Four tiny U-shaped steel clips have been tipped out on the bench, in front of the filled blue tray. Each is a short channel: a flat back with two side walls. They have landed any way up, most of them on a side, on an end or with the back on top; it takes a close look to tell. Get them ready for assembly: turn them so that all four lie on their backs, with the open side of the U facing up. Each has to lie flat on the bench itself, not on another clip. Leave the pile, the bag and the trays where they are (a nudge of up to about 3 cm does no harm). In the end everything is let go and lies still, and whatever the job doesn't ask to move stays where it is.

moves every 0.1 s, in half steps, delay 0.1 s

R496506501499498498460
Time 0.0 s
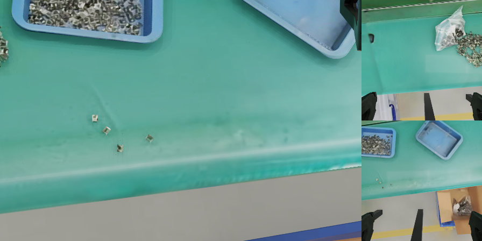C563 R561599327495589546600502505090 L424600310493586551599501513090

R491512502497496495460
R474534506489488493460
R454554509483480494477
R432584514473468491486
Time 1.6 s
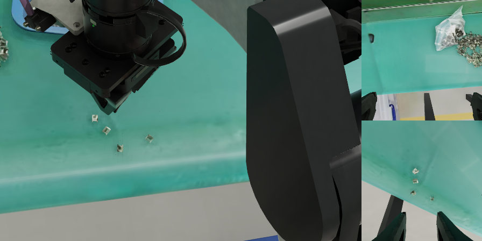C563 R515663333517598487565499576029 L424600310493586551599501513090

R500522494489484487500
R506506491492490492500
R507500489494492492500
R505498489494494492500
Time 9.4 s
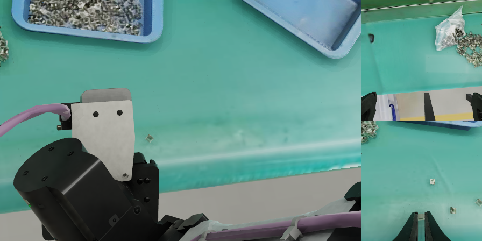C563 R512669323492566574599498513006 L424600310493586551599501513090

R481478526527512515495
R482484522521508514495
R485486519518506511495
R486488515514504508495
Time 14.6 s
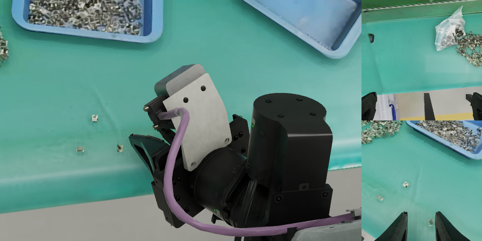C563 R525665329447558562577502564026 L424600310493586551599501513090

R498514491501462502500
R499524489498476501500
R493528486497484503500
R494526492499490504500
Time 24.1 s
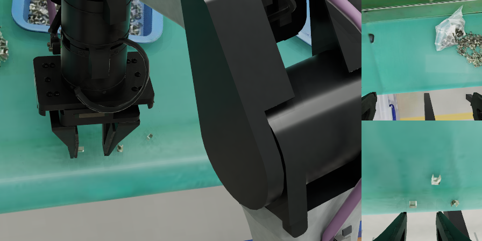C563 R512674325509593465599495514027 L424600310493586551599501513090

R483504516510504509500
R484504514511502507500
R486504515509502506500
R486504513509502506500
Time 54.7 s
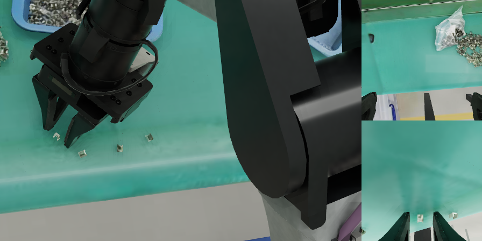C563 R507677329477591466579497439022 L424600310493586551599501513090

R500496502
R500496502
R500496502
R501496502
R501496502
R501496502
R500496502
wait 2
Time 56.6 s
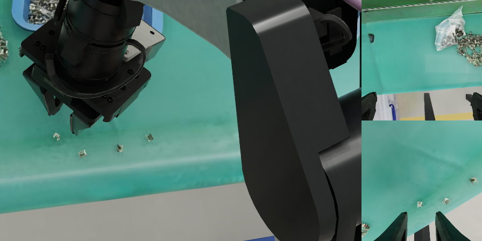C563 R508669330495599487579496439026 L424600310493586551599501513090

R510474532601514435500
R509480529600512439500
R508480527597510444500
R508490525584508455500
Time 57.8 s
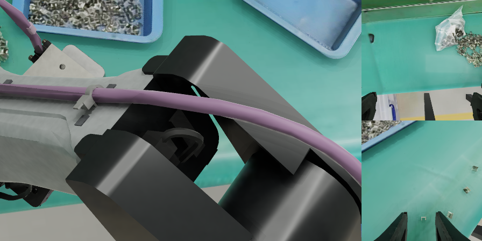C563 R506667329543573554579500438026 L424600310493586551599501513090

R508512500507500496500
R508512500507500496500
R508512500505500495500
R506508500505500495500
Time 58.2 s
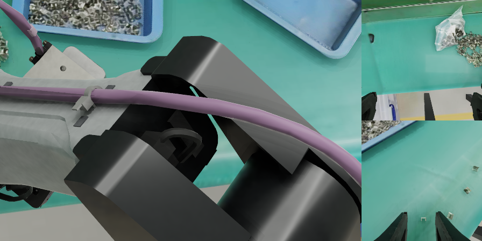C563 R506668329543572555579500438026 L424600310493586551599501513090

R502504500
hold
hold
hold
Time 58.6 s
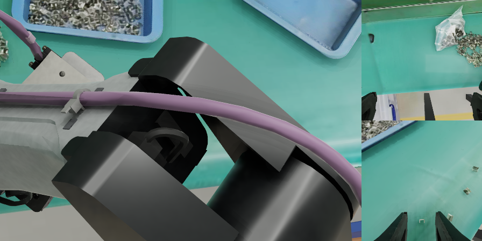C563 R506669328544570556579500438026 L424600310493586551599501513090

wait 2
R500508498
R499512498500500502500
R499518498
R497518497
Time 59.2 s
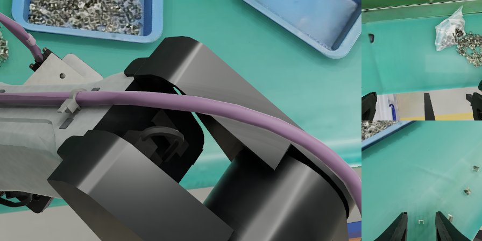C563 R507670328544570556579500438026 L424600310493586551599501513090

R496516499
R496512499500500502500
R496506499
R496502499
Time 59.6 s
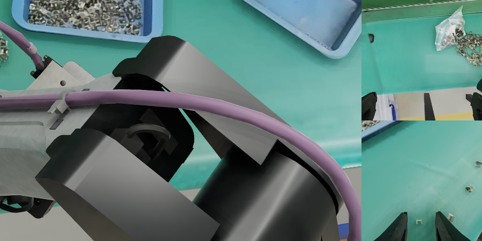C563 R507672328544570556578500438026 L424600310493586551599501513090

hold
hold
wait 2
R498500500500500500474
R498500501500500500474
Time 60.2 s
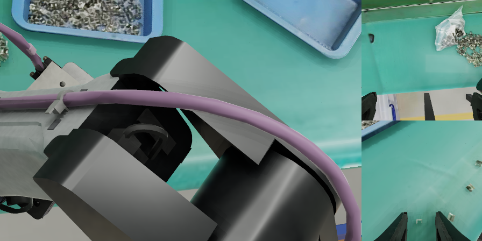C563 R507672328544570556578500438018 L424600310493586551599501513090

R498500501500500500491
hold
hold
hold
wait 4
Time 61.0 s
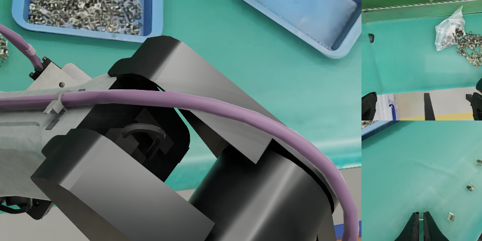C563 R507672328544570556578500438004 L424600310493586551599501513090

R500494498498500500497
R501488496496498499497
R497484495489494501497
R494480492484490506497
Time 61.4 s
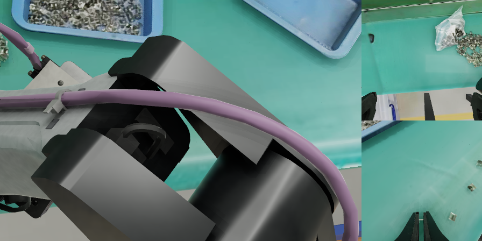C563 R506672328544570556579500438004 L424600310493586551599501513090

R489474487467478516497
R486466484454468525497
R491464477437456535497
R495472470422448540497
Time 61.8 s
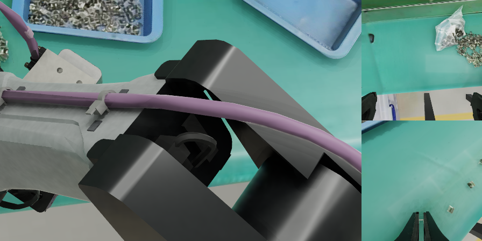C563 R505669327535580549584497446004 L424600310493586551599501513090

R500486461409440541497
R500492451399434538497
R496488451396434535497
R493480455395436533497
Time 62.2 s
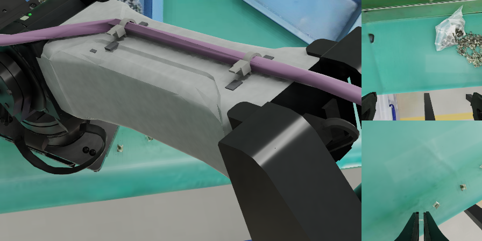C563 R508667327513598517594494467004 L424600310493586551599501513090

R494488459403444525497
R500494459409450518497
R501498463427462512497
R499500473444472510497
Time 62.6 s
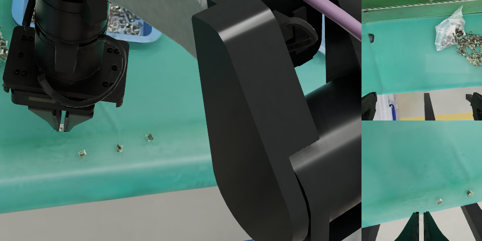C563 R505669329505598478600494493004 L424600310493586551599501513090

R500506475463482509497
R499508481473490508497
R500514485482496508497
R498518491487500509497
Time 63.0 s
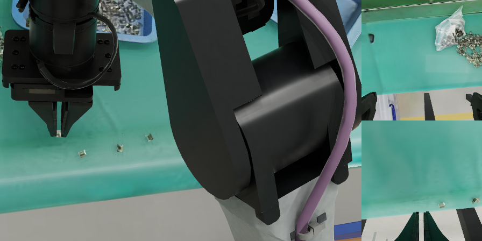C563 R505672328507593464600494504004 L424600310493586551599501513090

R499518489490502508497
R499516489492504508497
R499516489492504508497
R502514486490504506497
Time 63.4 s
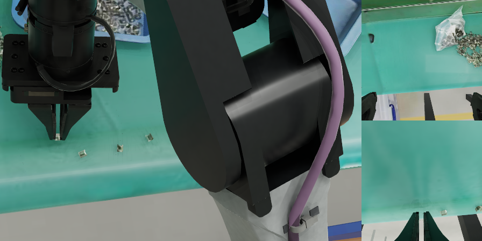C563 R504674328507592463600494505004 L424600310493586551599501513090

R502512486490502506497
R502508486490502506497
R501506488492504506497
R501506488492504506497
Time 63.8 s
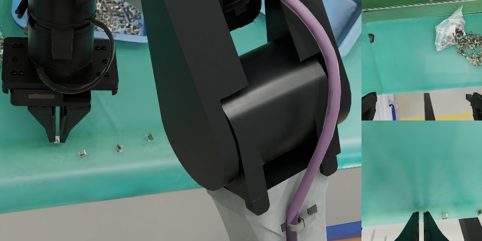C563 R505675328507592462600494505004 L424600310493586551599501513090

R501506488492504506497
R501502490492502506497
R500500494495502505497
R499500496
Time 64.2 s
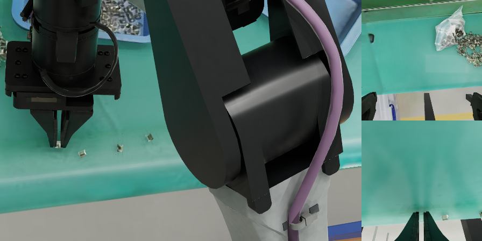C563 R505676327505591460600496504004 L424600310493586551599501513090

hold
hold
hold
hold
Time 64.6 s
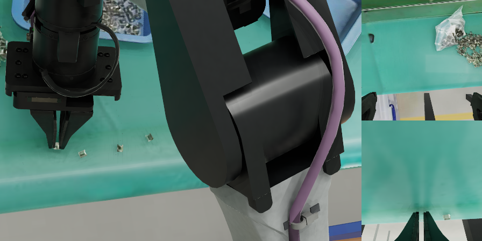C563 R505676327503591459600498504004 L424600310493586551599501513090

R500500500500500500515
R500500500500500500515
R500500500500500500512
hold
hold
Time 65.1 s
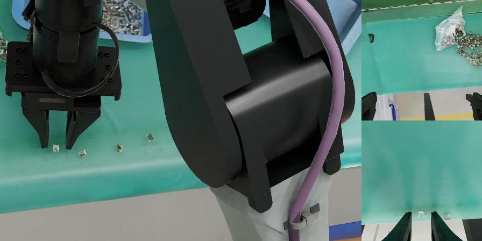C563 R505676327503591459600498504018 L424600310493586551599501513090

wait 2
R502494499
R503488497499500498500
R502480499
R502474500500500498500
R504472507506498500500
R506468516512498503500
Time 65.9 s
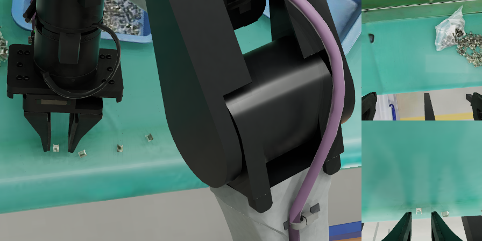C563 R505676326504590457600497504018 L424600310493586551599501513090

R526466521524496504500
R545462526534496505500
R575450528546494506500
R592442536556492506500
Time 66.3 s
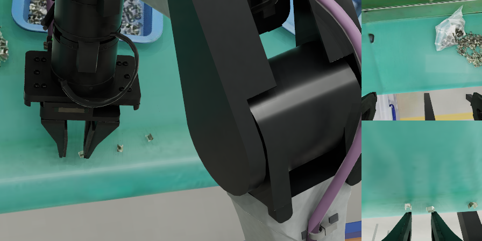C563 R511674324504592460600497504018 L424600310493586551599501513090

R615424536563490504500
R625412534567490503500
R628406533569490503500
R627406529567490503500
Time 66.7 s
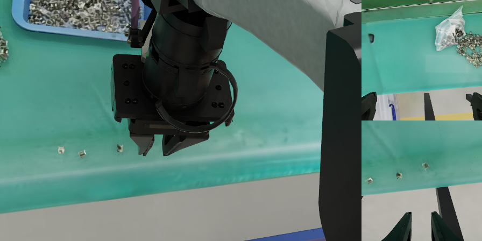C563 R530664323501598483600500503018 L424600310493586551599501513090

R607420527558492500500
R589432525548494498500
R558450525536496497500
R538464520528498497500
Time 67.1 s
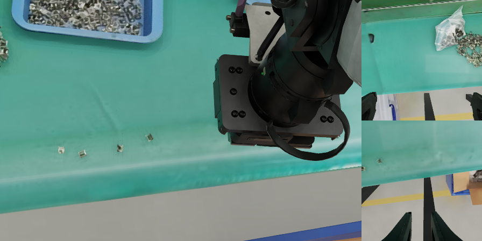C563 R547652324499600506600501502018 L424600310493586551599501513090

R518474519519496497500
R510478519517498498500
R505480520515498498500
R503480519515500498500
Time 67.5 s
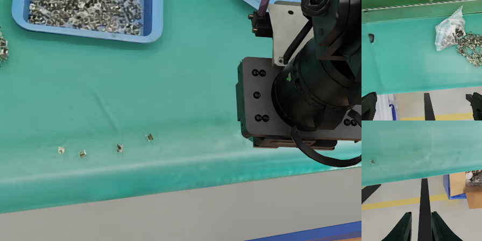C563 R550651324499600510600501503018 L424600310493586551599501513090

R503480519515500498500
R503480519515500498500
R504482517515500498500
R503486513511500499500
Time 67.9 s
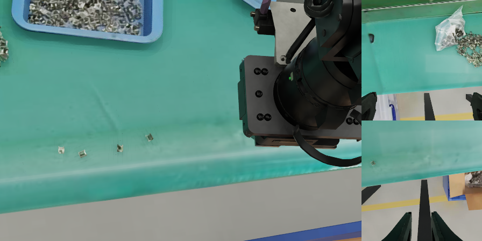C563 R551649324499599512600501503018 L424600310493586551599501513090

R502494509
hold
hold
hold
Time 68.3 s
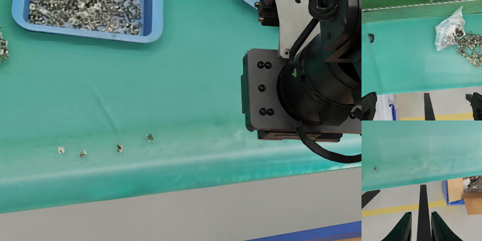C563 R551648326499599516600500503018 L424600310493586551599501513090

hold
hold
hold
hold
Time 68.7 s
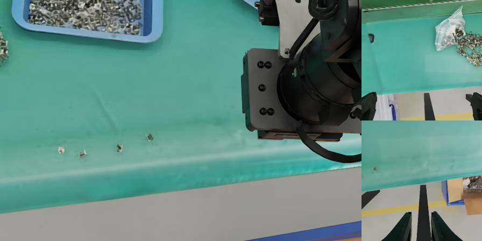C563 R551648326500599516600500503018 L424600310493586551599501513090

hold
hold
hold
hold
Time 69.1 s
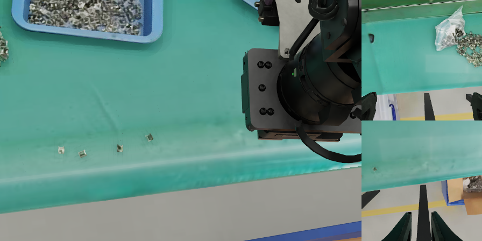C563 R551648326500599516600500503018 L424600310493586551599501513090

hold
hold
hold
hold
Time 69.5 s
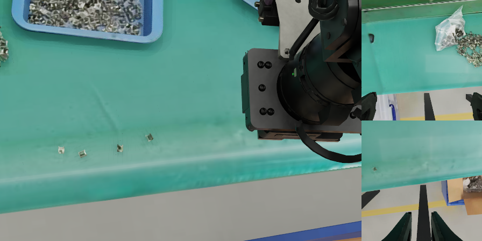C563 R551648326500599516600500503018 L424600310493586551599501513090

done
